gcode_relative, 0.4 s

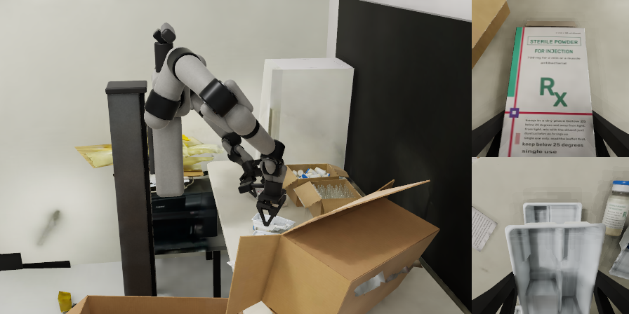R 288 -228 88, -9 -2 -100, 49 87 -6, 63. L 341 135 20, 31 -68 -67, -91 -42 0, 69. Camera -59 -1743 866, 15 93 -34, 99 -16 0

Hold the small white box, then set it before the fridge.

T1 G91 G1 X0.6 Y-2.8 Z-13.7 A-0.1 B0.6 C-0.5 S59.9
T2 G91 G1 X-0.1 Y0.2 Z-0.3 A0.1 B0.1 C0.0 S66.8
